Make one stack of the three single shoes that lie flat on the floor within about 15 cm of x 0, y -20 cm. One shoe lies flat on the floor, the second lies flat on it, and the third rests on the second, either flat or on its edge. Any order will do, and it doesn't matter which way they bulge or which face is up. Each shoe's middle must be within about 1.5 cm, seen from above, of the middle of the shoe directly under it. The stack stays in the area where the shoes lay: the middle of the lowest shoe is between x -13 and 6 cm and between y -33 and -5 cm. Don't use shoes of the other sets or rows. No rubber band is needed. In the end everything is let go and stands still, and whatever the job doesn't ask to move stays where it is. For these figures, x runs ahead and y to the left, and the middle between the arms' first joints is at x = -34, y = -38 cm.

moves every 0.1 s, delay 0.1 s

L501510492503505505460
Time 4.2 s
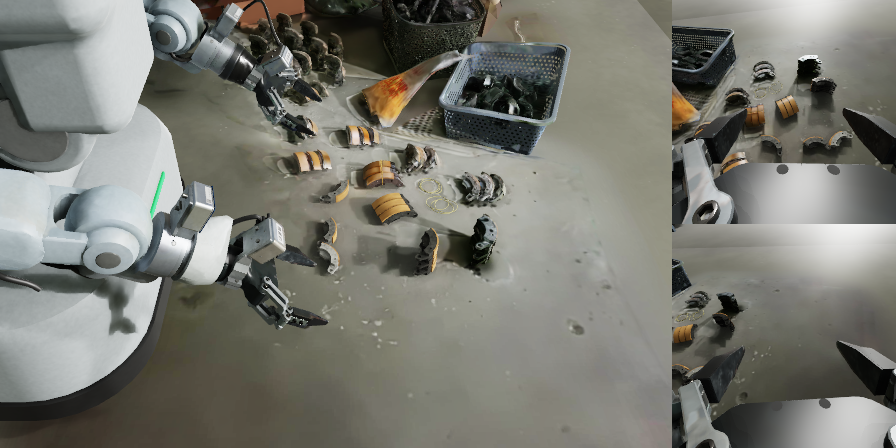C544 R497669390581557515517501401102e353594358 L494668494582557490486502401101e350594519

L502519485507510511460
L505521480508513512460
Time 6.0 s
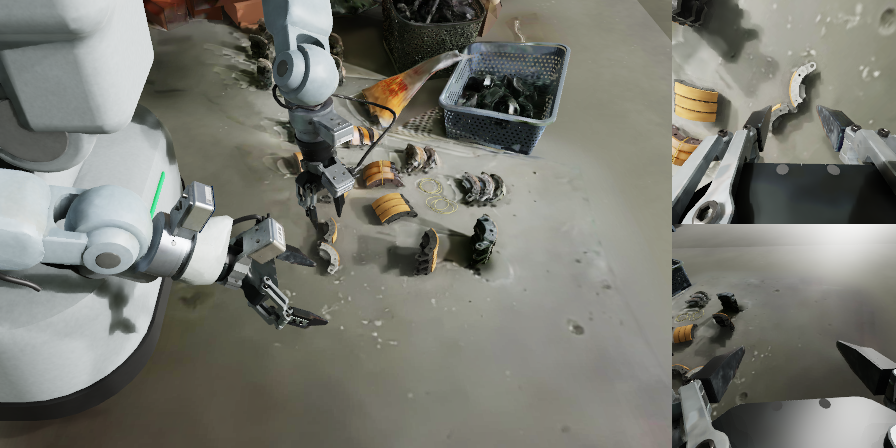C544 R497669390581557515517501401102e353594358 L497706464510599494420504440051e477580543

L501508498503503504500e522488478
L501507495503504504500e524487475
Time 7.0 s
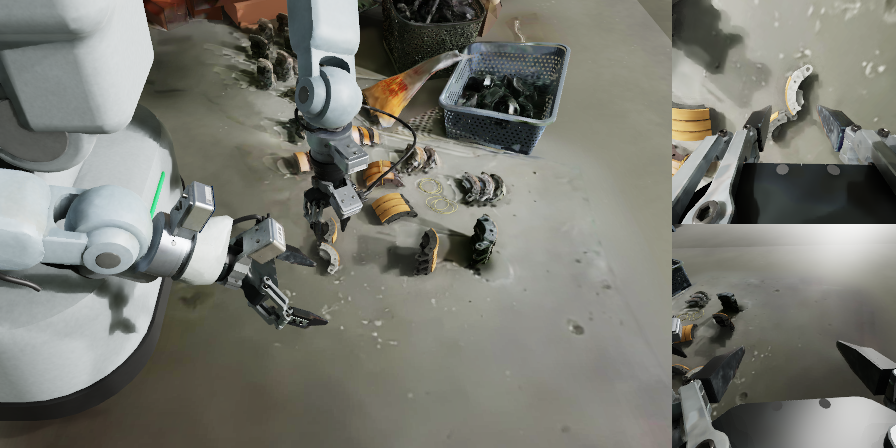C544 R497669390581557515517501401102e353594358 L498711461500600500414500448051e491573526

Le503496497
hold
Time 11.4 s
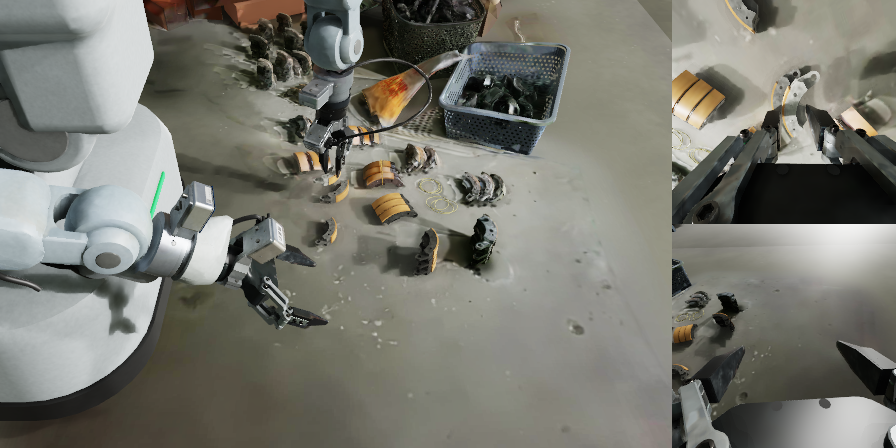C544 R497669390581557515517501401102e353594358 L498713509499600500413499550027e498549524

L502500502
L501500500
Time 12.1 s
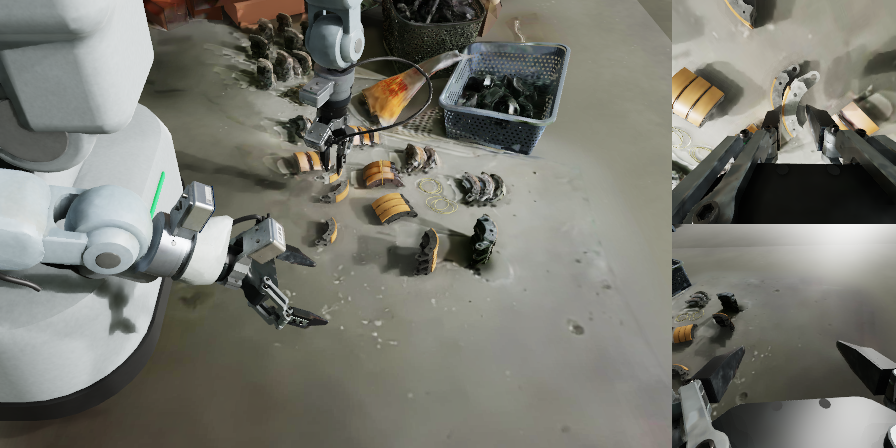C544 R497669390581557515517501401102e353594358 L499713510499600500414499550027e498549524

L508509493500498500490
L507507494
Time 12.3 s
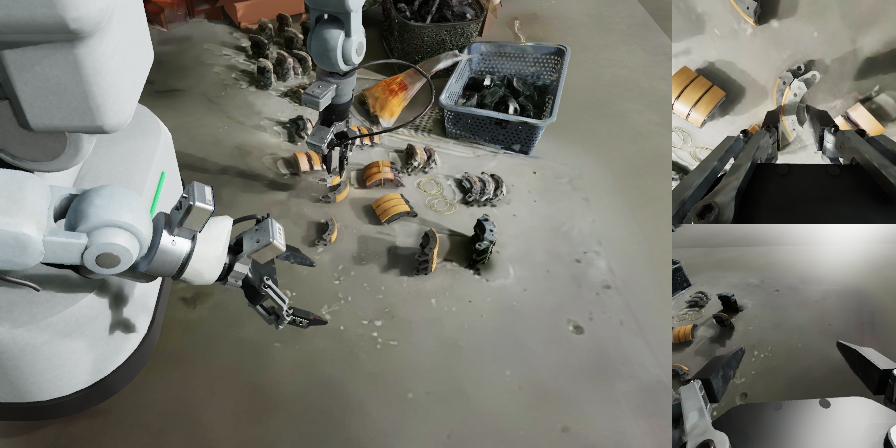C544 R497669390581557515517501401102e353594358 L500715509500600501413499550027e498550523

L505507495
L503507497
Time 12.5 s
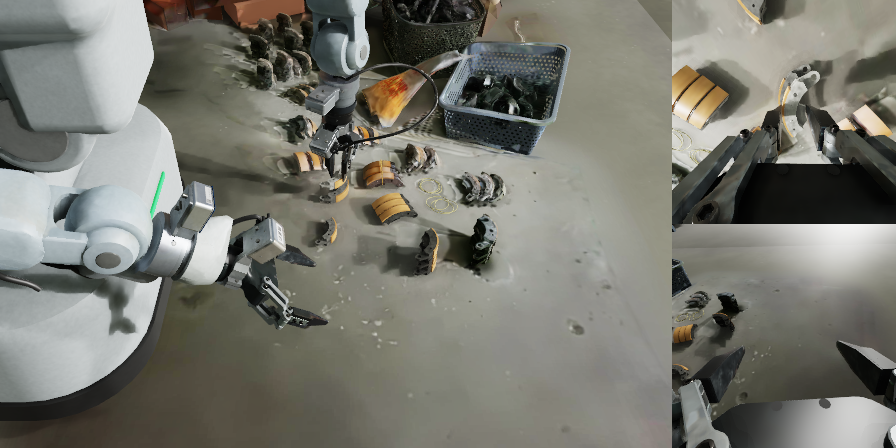C544 R497669390581557515517501401102e353594358 L501716508500600501413499549027e498551523

L501508497e497509504
L501508497e497509505
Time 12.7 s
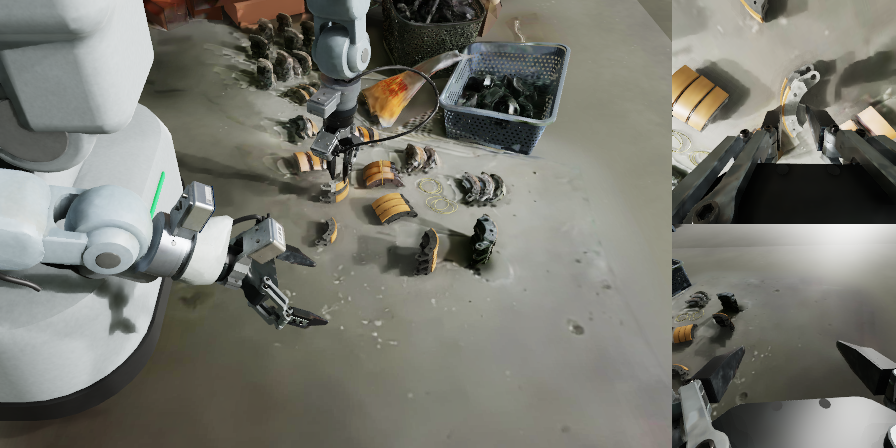C544 R497669390581557515517501401102e353594358 L502718508500600501413499549027e498553522

L502506498500498499490
L502502499500499499524
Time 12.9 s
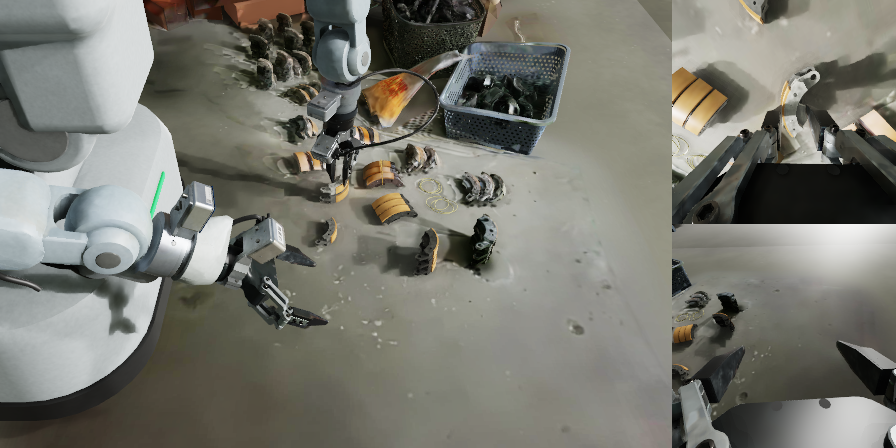C544 R497669390581557515517501401102e353594358 L502719508500600501413499549027e497554523

L501500499499499500524
L501500499499500500521
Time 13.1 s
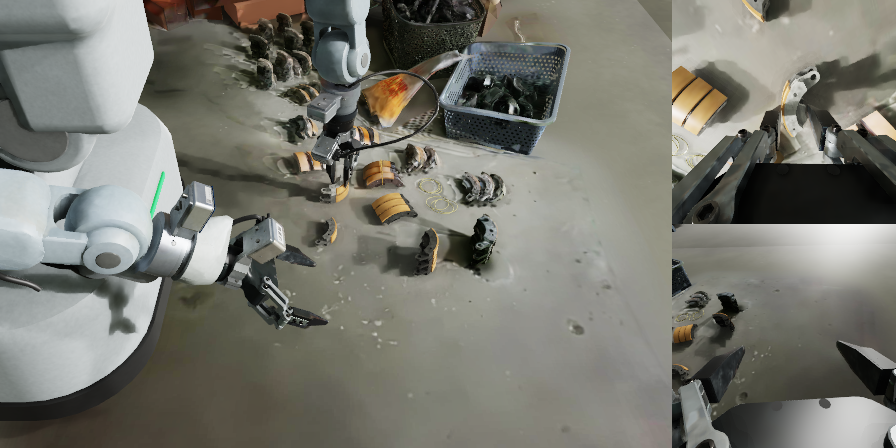C544 R497669390581557515517501401102e353594358 L502720508500600501413500548037e497555523

L501500499500500500506
hold
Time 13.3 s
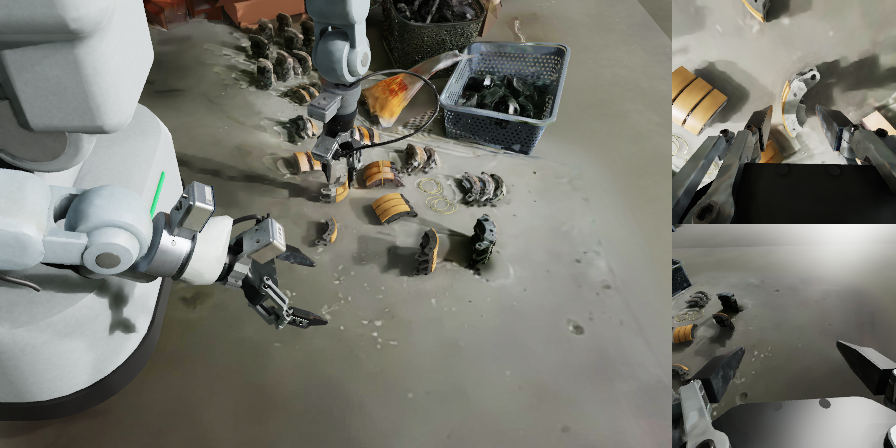C544 R497669390581557515517501401102e353594358 L502720508500600500412500548049e497555524

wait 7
L500487500500499500500
L500473500500498500500
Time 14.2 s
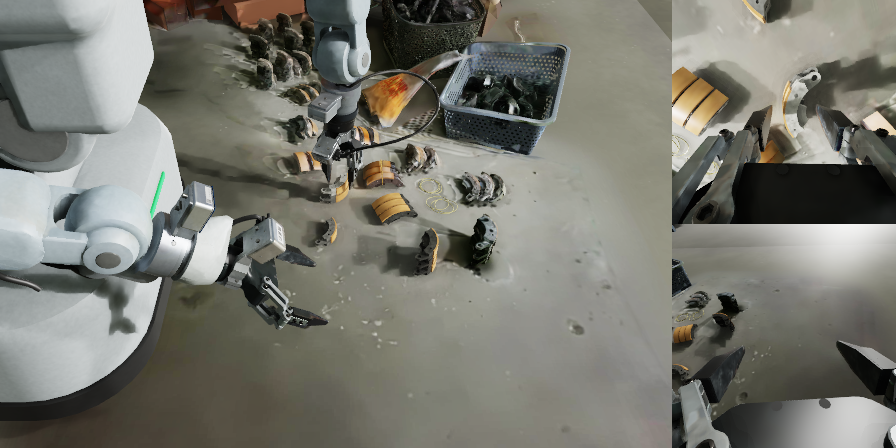C544 R497669390581557515517501401102e353594358 L502719507500600500412500548050e497554524

L498475486500492500500
L494485472500486500500
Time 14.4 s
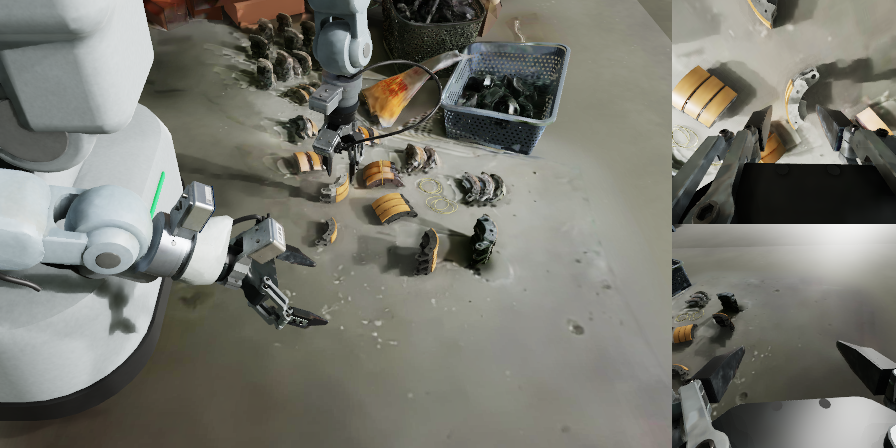C544 R497669390581557515517501401102e353594358 L503714507500600501411500545050e497550525

L492493467499488500500
L494498466499489500500e498508504
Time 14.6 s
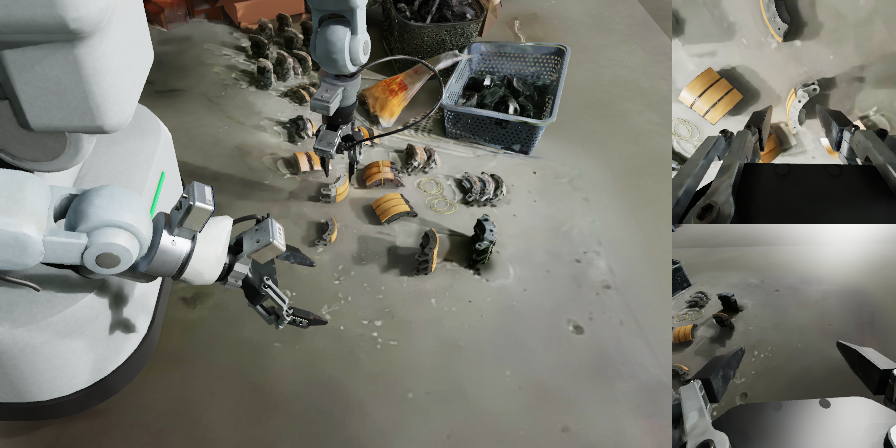C544 R497669390581557515517501401102e353594358 L502711501500600501407500536050e497549525

L494502466499488500500e498514503
L492504465499488501500
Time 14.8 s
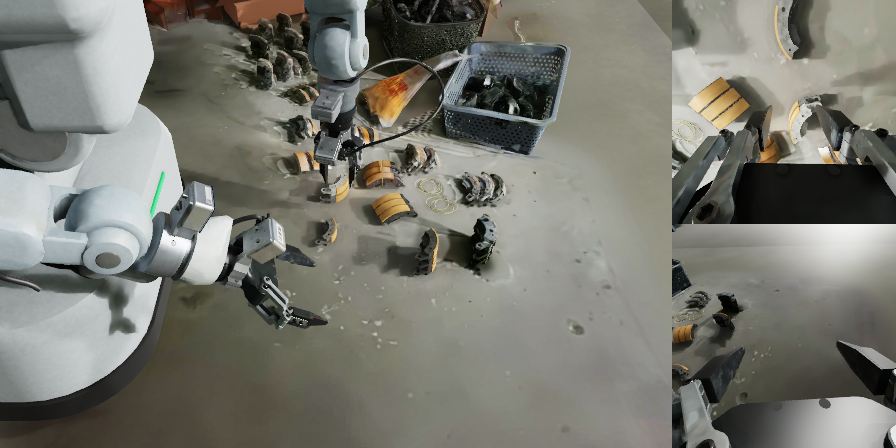C544 R497669390581557515517501401102e353594358 L501711495500600501404500528050e497550525

L495503478499493500500
L498502481499494500500
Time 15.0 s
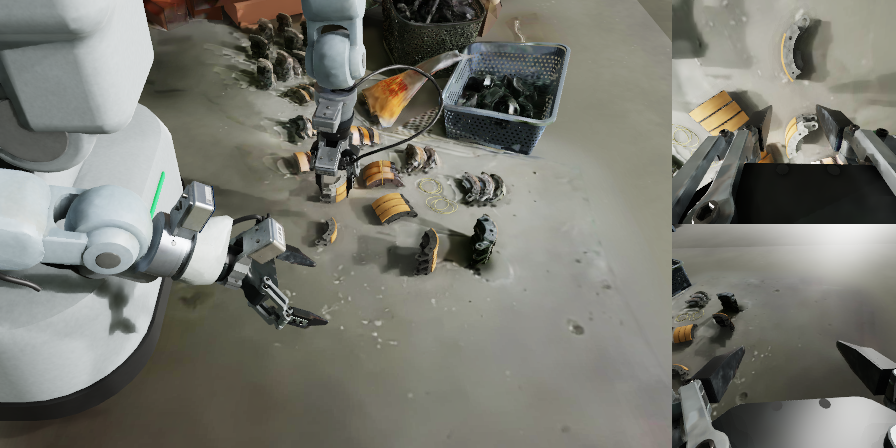C544 R497669390581557515517501401102e353594358 L500712489500600501402500521050e497553525

L497502485500493500500
L498502483500494500500
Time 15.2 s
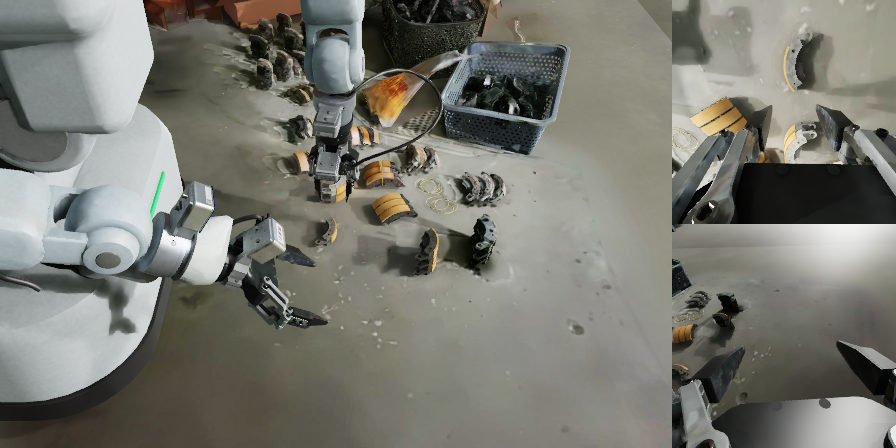C544 R497669390581557515517501401102e353594358 L499712486500600500401500516050e497554525

L497502486500496500500
L499501488500497500500
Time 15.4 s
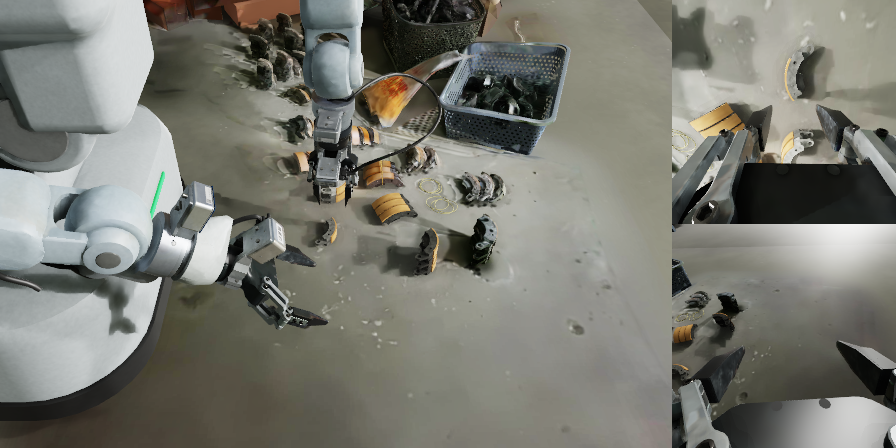C544 R497669390581557515517501401102e353594358 L499712483500600501401500512050e497556524

L499501491500497500500e503501491
L500501492500497499500e504500490
